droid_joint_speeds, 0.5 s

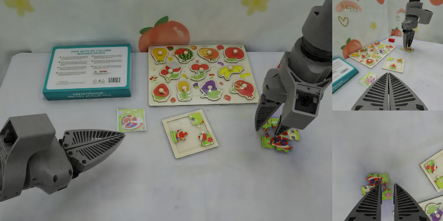R joints 19 -28 -139 -65 3 40 49, 551 -216 42, -2 -1 -100, 32 95 -2, 34. L joints 95 34 -5 -117 -11 33 -56, 503 115 99, 47 -74 -48, -84 -54 0, 0. Camera 256 45 584, 54 -5 -84, -4 -100 3

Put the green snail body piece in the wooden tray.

[-0.01, -0.01, -0.02, 0.06, -0.20, 0.18, -0.13, 0.71, 0.00, 0.00, 0.00, 0.00, 0.00, 0.00, 0.00, 1.00]
